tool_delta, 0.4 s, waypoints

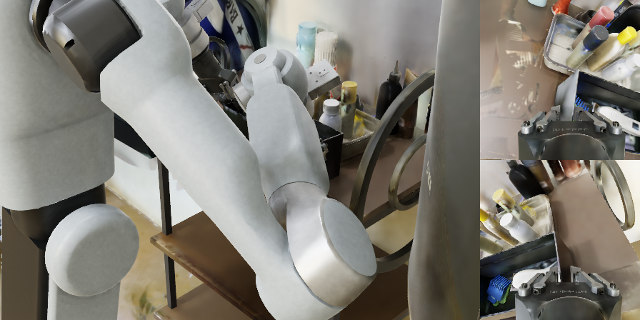R 144 648 1085, 33 78 54, 45 37 -81, 20. L 8 647 1249, 53 84 13, 71 -36 -61, 21. Camera 1056, 0 52 86, 100 0 0

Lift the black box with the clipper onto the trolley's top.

R500500500500501500523 L502499502500501499522
